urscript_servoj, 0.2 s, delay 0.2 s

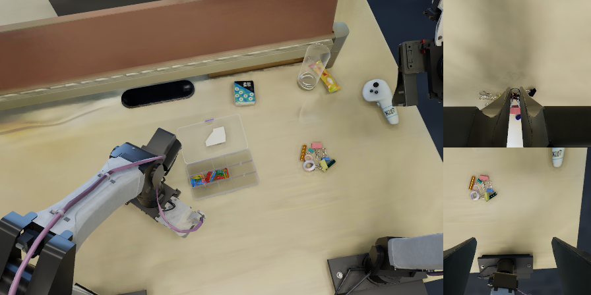R joints -12 86 110 -88 -5 -9, 272 -359 317, 44 -1 -90, -3 -100 0, 87. L joints -34 96 58 -56 3 99, 232 185 44, -10 1 -99, -72 69 8, 10. Camera 3 43 868, 38 -6 -92, -16 -99 0
servoj([-0.2063, 1.4975, 1.9195, -1.5372, -0.0787, -0.1567]) # right
rq_move(0) # right
servoj([-0.6000, 1.6790, 1.0069, -0.9857, 0.0477, 1.7316]) # left
rq_move(226) # left

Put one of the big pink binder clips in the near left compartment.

servoj([-0.6005, 1.6335, 1.0728, -1.0392, 0.0528, 1.7399]) # left
rq_move(254) # left
